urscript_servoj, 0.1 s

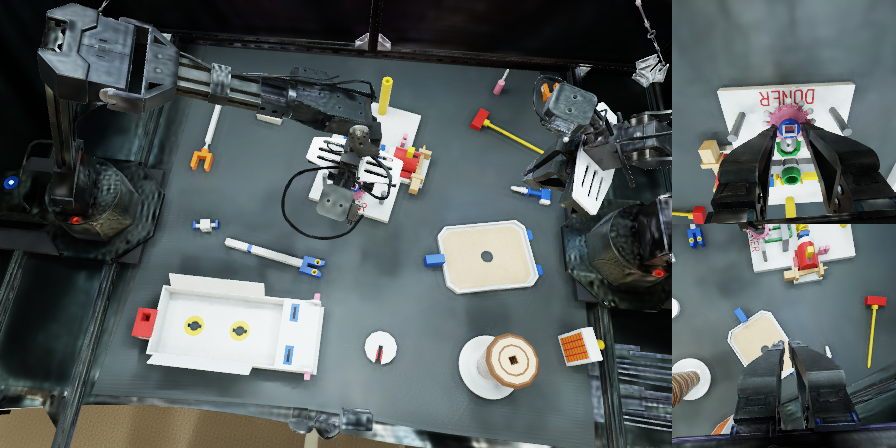R joints 0 -46 46 -12 59 25, 33 -234 211, 18 51 -84, 94 -34 0, 3. L joints 9 26 -1 0 65 111, 76 16 54, 0 0 -100, 23 97 0, 21. Camera -305 21 802, 38 2 -93, 9 -100 1
servoj([-0.0016, -0.8040, 0.7948, -0.2124, 1.0349, 0.4336]) # right
rq_move(244) # right
servoj([0.1602, 0.4477, -0.0246, -0.0030, 1.1411, 1.9357]) # left
rq_move(174) # left

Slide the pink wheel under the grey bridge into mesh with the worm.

rq_move(245) # right
servoj([0.1719, 0.4554, -0.0297, -0.0016, 1.1355, 1.9461]) # left
rq_move(255) # left
